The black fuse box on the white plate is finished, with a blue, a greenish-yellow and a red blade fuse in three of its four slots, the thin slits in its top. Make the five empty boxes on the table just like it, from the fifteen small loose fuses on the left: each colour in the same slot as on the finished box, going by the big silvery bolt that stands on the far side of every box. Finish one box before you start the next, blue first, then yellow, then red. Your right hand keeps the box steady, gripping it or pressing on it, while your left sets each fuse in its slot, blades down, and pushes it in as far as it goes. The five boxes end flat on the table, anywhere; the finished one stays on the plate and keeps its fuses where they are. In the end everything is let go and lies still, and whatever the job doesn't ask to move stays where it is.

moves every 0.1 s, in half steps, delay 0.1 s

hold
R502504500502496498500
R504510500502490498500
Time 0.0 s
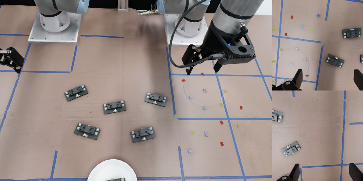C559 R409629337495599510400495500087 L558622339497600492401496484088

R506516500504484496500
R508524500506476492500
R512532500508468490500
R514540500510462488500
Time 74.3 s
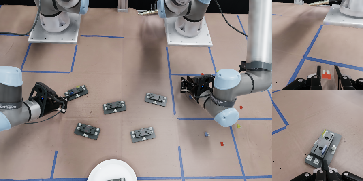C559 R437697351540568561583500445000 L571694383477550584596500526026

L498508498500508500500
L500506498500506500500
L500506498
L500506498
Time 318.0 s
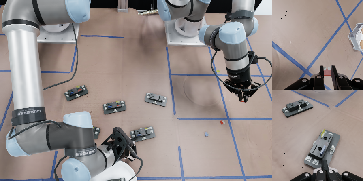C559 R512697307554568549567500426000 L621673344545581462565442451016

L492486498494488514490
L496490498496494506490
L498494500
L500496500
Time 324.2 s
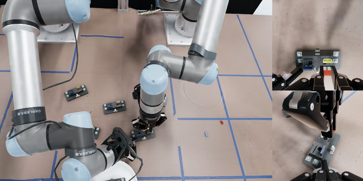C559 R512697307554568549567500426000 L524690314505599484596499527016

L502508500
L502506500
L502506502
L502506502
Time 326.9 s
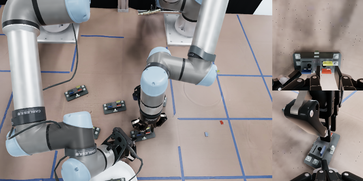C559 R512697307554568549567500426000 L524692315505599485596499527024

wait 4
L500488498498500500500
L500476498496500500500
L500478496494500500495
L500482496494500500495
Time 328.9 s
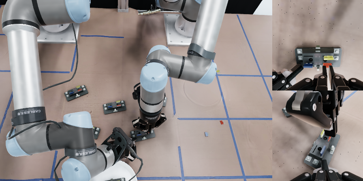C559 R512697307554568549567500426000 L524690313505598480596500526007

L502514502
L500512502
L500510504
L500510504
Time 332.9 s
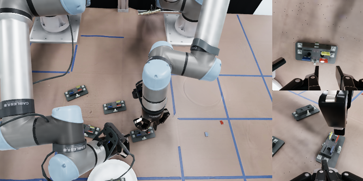C559 R505690308554568550567501426000 L526685314506598482593501538032

R492488500 L502496498
R492488500
R492488500
R492488500
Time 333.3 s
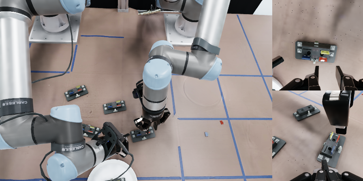C559 R504689308554568550567501426000 L526684314506598482592501538032

R490488500
R492488500 L500500500500498500500
R492488498
R494490498
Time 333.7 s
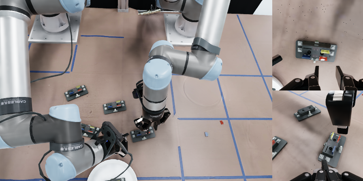C559 R504688309554568550567501426000 L526684313506598482592501539032

R496490498
R496492498
R498492498
R498492498
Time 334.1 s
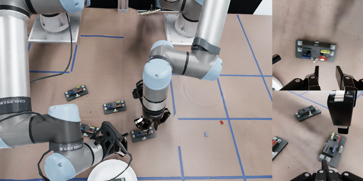C559 R503688309554568549567501426000 L526684313506598482592501539032

R498494498
hold
hold
hold
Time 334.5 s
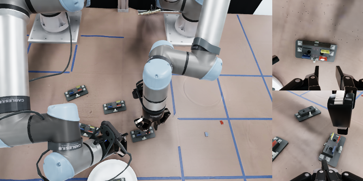C559 R503687308554568549567500426000 L526684313506598482592501539032

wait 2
L510502498502496502500
L538508494502480504500
L580516489506458508500
L628526485508432512500
L672534486510408514500
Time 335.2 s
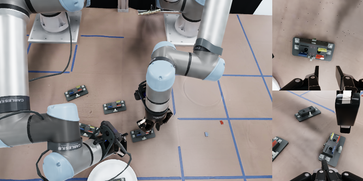C559 R503687308554568549567500426000 L532685313506599484587503548032

L708540490512388516500
L732544500514374518500
L740546510516366518500
L734544520516368516500
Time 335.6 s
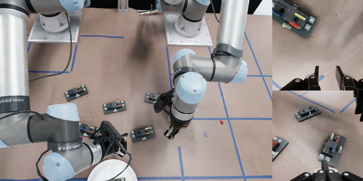C559 R503687308554568549567500426000 L557690311505599491556505583032

L714540526514376514500
L682534530512394512500
L638526525510420510500
L590516519506448506500
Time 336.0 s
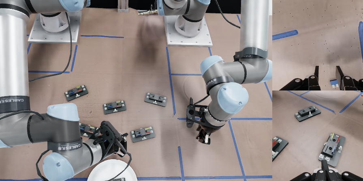C559 R503687308554568549567500426000 L581694314502600498510502599032

L552510512504470504500
L528506508502484502500
L514504504502492502500
L506502502
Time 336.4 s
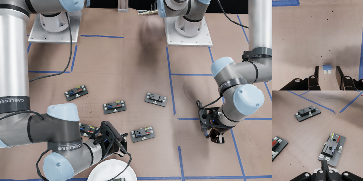C559 R503687308554568549567500426000 L588695315500600500498500600032

hold
hold
hold
hold
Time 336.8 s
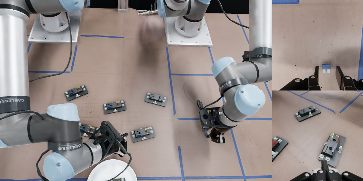C559 R503687308554568549567500426000 L588695316500600500497500600032

hold
R500488500
R500476500
R500476500
R502470500498512504500
R502468500494526506500
R504468504494538508500
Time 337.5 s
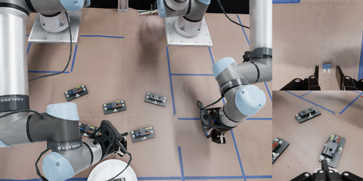C559 R503685308554569548566501424000 L588695315500600500497500600032

R506468506492548508500
R504466508494552504500
R506466510496554502500
R506464512498554496500
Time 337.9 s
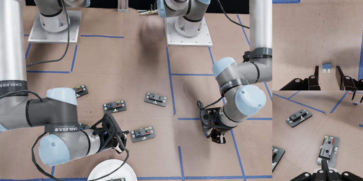C559 R504682309560572535550501413000 L588695315500600500497500600032

R508464514500554492500
R506470512502540492500
R504478508500528494500
R500484504500516496500
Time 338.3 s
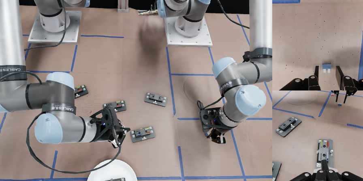C559 R505679311568570522531500405000 L588695315500600500497500600032

R500490502500508498500
R498492500
R498494498
R498494498
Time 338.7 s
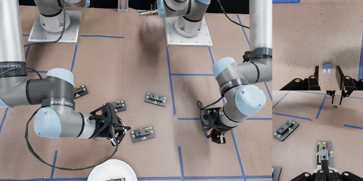C559 R505678311569569520528500404000 L588695315500600500497500600032

R498494498
R498494498
R498494498
R498494498
R498496498
hold
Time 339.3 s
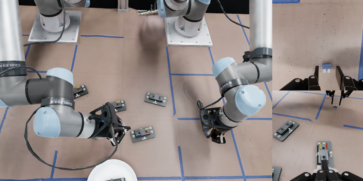C559 R505677311569569520528500404000 L588695315500600500497500600032

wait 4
R506506508
R522518530
R545532564500502500500
R569546605
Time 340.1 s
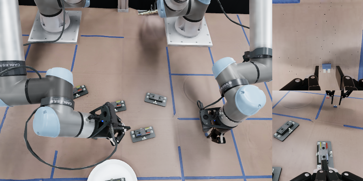C559 R506678313569569520528500404000 L588695315500600500497500600032

R587556643500506500500
R594562673500506498500
R592560693500506498500
R584554697500506498500
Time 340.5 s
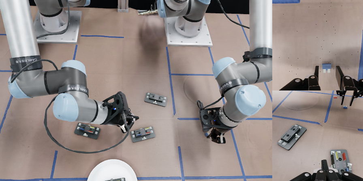C559 R516685330570569518526500403000 L588695315500600500497500600032

R568542683
R551530644502504498500
R531518598
R517510560
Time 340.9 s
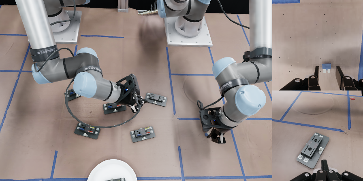C559 R524690350571569517524500403000 L588695315500600500497500600032

R510504532
R506502516
R504500508
R504500504
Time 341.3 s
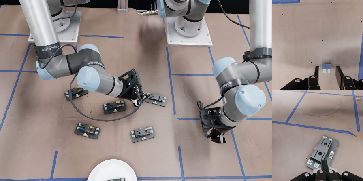C559 R525691353571568517523500403000 L588695316500600500497500600032

R502500504
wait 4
R502488500
R502476500
R500476500
R500472500498500504500
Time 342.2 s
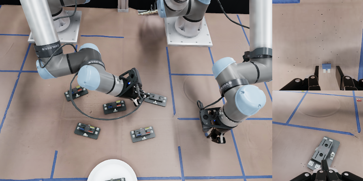C559 R525689354571568517523500403000 L588695316500600500497500600032

R500470498498498508500
R500468498496498512500
R500466498496498514500
R500474498498500510500
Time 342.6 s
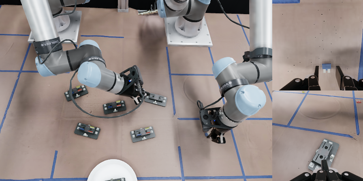C559 R525686354569571517524500403000 L588695316500600500497500600032

R500482498498500508500
R500490498
R500494498
hold
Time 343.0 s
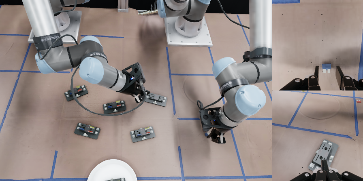C559 R525684354566573516524500403000 L588695316500600500497500600032

hold
R500516498
R500548498
R500566498
R500562498
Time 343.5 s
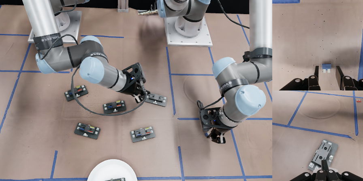C559 R525686353566573516524500403000 L588695315500600500497500600032

R500548500
R500530500
R500518502
R500512502
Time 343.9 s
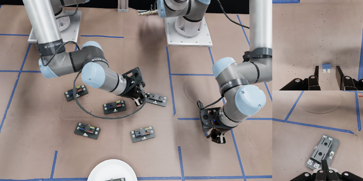C559 R525691353566573516524500403000 L588695315500600500497500600032

R498508502
R498504502
hold
hold
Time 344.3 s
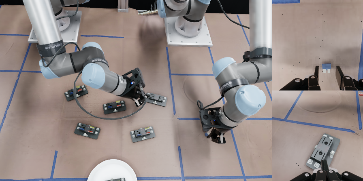C559 R525692354566573516524500403000 L588695315500600500497500600032

hold
R500506500 L500504500500498500500
R500508498 L500510500500494500500
R500512498 L500512500500492500500
R500514498 L498516500500492500500
R500512498 L498516502500494500500
R500510498 L498516502
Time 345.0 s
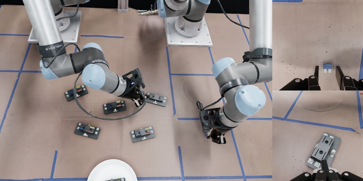C559 R525693354566573516524500403000 L588696315500600500494500600032

R500510498 L498514502
R500510498 L500512502
R500510500 L500512502
R500510500 L500512504
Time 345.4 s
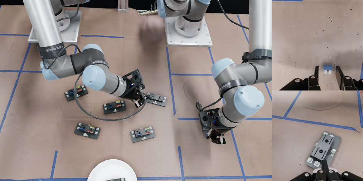C559 R525694354566573516524500403000 L588697315500600499493500600032

R498510500 L500512504
R498510500 L500510504
R500510498 L500510504
R500510498 L500510502
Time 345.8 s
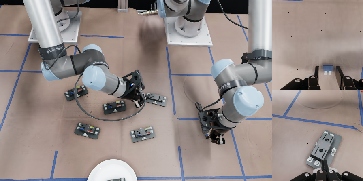C559 R525695354566573516524500403000 L588697315500600500493500600032

R500506498 L500510502
R500506498 L500508502
R500506498 L500508502
R500506498 L500508502
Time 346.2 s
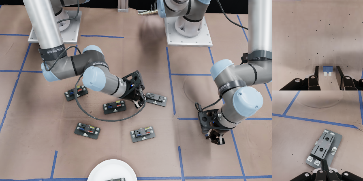C559 R525696354566573516524500403000 L588698315500600500493500600032

R500506498 L500506502
R500506498 L500506502
R500506498 L500506502
R500504498 L500506502
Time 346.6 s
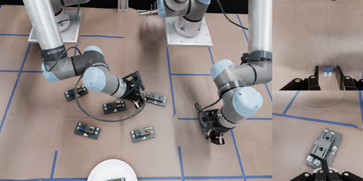C559 R525697354566573516524500403000 L588699315500600500493500600032

R500504498 L500504502
L500504502
hold
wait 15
L500500500500500500468
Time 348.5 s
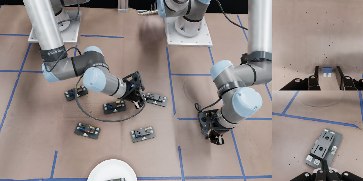C559 R525697354566573516524500403000 L588699315500600500493500600032

L500500500500500500468
L500500500500500500468
hold
L500500500500500500476
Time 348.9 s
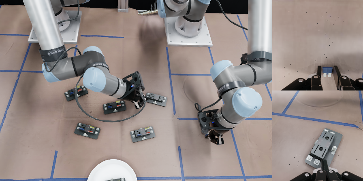C559 R525697354566573516524500403000 L588699315500600500493500600017

L500500500500500500484
L500500500500500500484
L500500500500500500484
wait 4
L500496500
L500492500
L500492500500470500490
L500492500500440500490
L500492498500412500490
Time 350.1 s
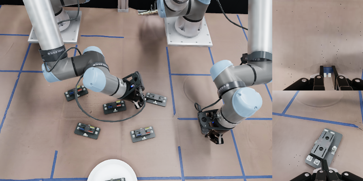C559 R525697354566573516524500403000 L588699316500600500487500599017

L500492498500392498490
L500496496500412498490
L500498496500438498490
L498500496500464500490
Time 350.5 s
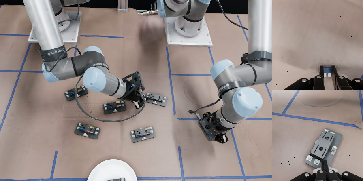C559 R525697354566573516524500403000 L588699316500600501450500587017

L498502498500482500490
L498504498500492500490
hold
L500502498498498500516
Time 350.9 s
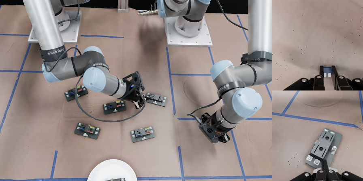C559 R525697354566573516524500403000 L588699316500600501444499583017

L500500498498500500516
L500500498498500500516
L500500500500500500516
L500492500500500500515
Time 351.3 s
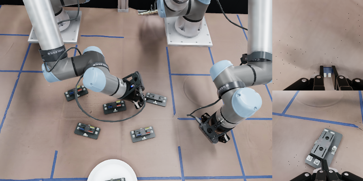C559 R525697354566573516524500403000 L588699315500600500443500582031

L500484500
L498480500506514504500
L498474498512530508500
L498478498516544512500
